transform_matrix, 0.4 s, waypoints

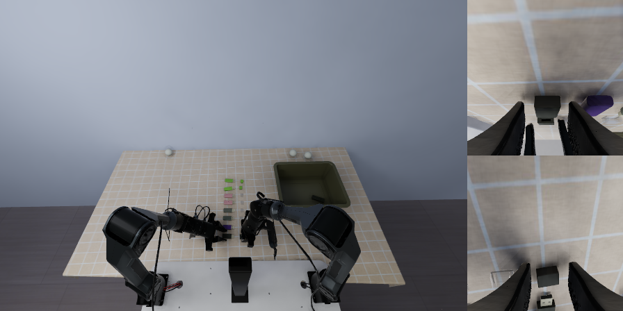R 173 -31 17, -15 25 -96, -99 -1 15, 33. L 176 57 17, -2 -68 -73, 100 -4 0, 32. Camera -70 9 866, 62 0 -78, -1 -100 -1
right matrix: -0.027 -0.988 -0.151 0.173 -0.968 -0.012 0.252 -0.031 -0.251 0.153 -0.956 0.017; gripper: 0.033
left matrix: 0.029 0.999 -0.022 0.176 0.732 -0.036 -0.681 0.057 -0.681 0.004 -0.732 0.017; gripper: 0.032

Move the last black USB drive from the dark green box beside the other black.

right matrix: 0.052 -0.987 -0.149 0.176 -0.967 -0.087 0.240 -0.037 -0.250 0.132 -0.959 0.040; gripper: 0.034
left matrix: 0.028 0.999 -0.019 0.176 0.730 -0.034 -0.682 0.059 -0.682 0.005 -0.731 0.024; gripper: 0.034
